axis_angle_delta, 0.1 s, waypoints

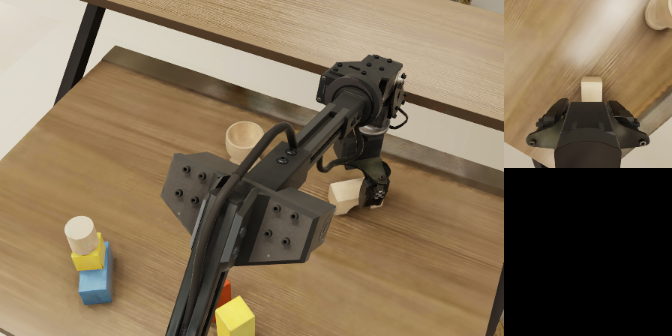R 436 -33 49, -2 -2 -100, 78 63 -3, 49. Camera -26 -114 604, 58 28 -76, 44 -90 0

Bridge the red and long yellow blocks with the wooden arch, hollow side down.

position: 0.1 0.3 0.1; rotation: 0.91 -0.39 0.11 1.1; gripper: 5.1
